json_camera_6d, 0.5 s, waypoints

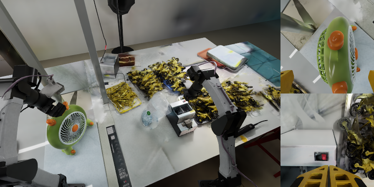R 302 34 873, -8 52 85, 94 -25 25, 0. L -408 55 637, -3 30 95, 88 45 -12, 94. Camera 852, 3 -65 -76
{"right": {"position": [0.302, 0.034, 0.873], "rotation": [-0.342, -0.815, 0.467, 0.936, -0.252, 0.246], "gripper": 0.000}, "left": {"position": [-0.408, 0.055, 0.637], "rotation": [0.468, -0.839, 0.278, 0.883, 0.455, -0.116], "gripper": 0.094}}

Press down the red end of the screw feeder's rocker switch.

{"right": {"position": [0.298, 0.031, 0.873], "rotation": [-0.348, -0.820, 0.454, 0.933, -0.255, 0.255], "gripper": 0.000}, "left": {"position": [-0.408, 0.055, 0.636], "rotation": [0.468, -0.839, 0.277, 0.883, 0.455, -0.116], "gripper": 0.094}}
